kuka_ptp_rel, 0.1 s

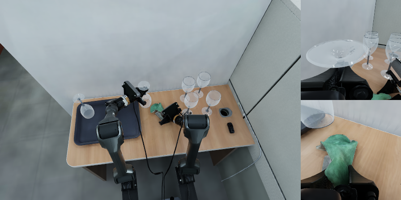R joints -11 107 -31 -53 -38 20, 367 -94 23, 67 41 -62, 52 -86 -1, 27. L joints 5 108 -61 80 -63 -49, 443 9 199, 53 -83 -18, -84 -54 0, 7. Camera -173 26 1047, 54 -4 -84, -11 -99 -3

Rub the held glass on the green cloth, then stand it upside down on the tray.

R: PTP_REL {A1 -0.08, A2 -0.40, A3 -0.07, A4 -0.53, A5 0.19, A6 0.71}
R: GRIP(0.0)
L: GRIP(0.0)
